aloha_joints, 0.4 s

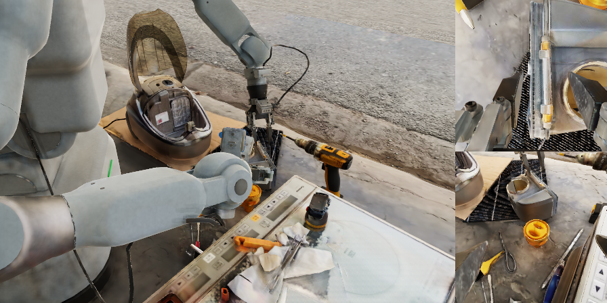R joints -66 35 6 107 25 -14 -40, 382 -106 277, 31 77 -56, 92 -38 -1, 100. L joints -15 -48 94 -68 -48 3 38, 508 184 152, 5 -43 -90, -100 -9 -1, 43. Camera 219 -792 828, 14 80 -58, 99 -17 1
[-0.264, -0.845, 1.643, -1.184, -0.836, 0.054, 0.658, 0.42, -1.149, 0.611, 0.102, 1.869, 0.444, -0.239, -0.705, 0.99]

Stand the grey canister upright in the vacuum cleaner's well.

[-0.258, -0.853, 1.640, -1.171, -0.837, 0.051, 0.659, 0.43, -1.149, 0.611, 0.102, 1.869, 0.444, -0.239, -0.705, 1.00]
